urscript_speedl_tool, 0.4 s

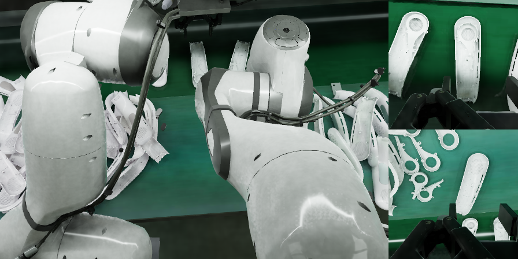R 131 726 450, 1 97 23, -100 0 4, 59. L -8 803 753, 0 99 -11, -99 -1 -10, 74. Camera 939, -2 88 47, 100 2 0

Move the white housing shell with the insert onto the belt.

speedl(in_tool([0.000, 0.000, 0.000, 0.00, 0.00, 0.00]), a=5) # right
rq_move(86) # right
speedl(in_tool([-0.001, 0.001, 0.002, 0.00, 0.00, 0.00]), a=5) # left
rq_move(43) # left
